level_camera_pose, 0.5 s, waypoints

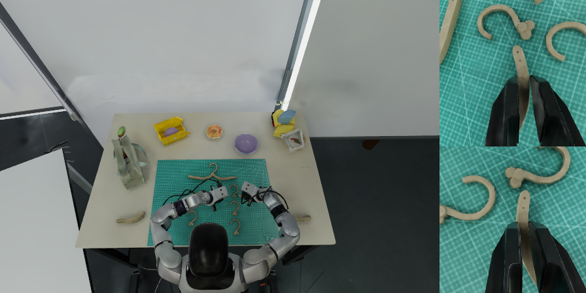R 128 1140 448, -52 82 24, 43 1 90, 9. L 10 1137 445, 56 76 31, 32 15 -94, 10. Camera 1179, 0 84 55, 100 0 0
R532785362448582524543501590009 L502784361556576531532515406010

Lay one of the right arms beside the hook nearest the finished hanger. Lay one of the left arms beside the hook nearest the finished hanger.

R531790363448582524543501590000 L506789362556576532533515407000
